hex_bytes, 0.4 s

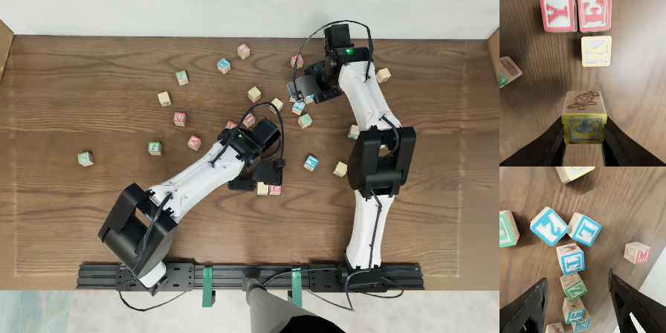R 195 821 494, -15 94 29, -36 -33 87, 54. L -3 826 226, 4 100 4, -8 4 -100, 30. Camera 909, 1 95 30, 100 -1 0

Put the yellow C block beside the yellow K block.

79C83286D8257D778A77F84B8848837C67E37A1D17
